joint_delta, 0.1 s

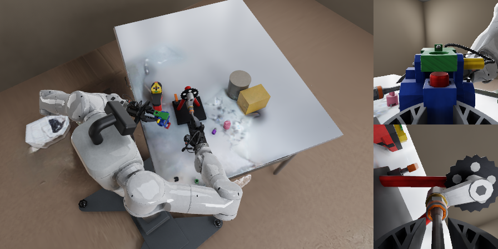R joints -20 -52 -35 -91 -8 -12 -42, 420 67 107, 38 92 0, 32 -13 94, 22. L joints -42 38 84 -105 -50 -39 -51, 263 180 133, 51 -86 9, -86 -51 -4, 25. Camera -6 -449 1199, 30 41 -86, 81 -59 0

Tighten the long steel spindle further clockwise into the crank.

R504524491484486496492501 L507481492478523528513475
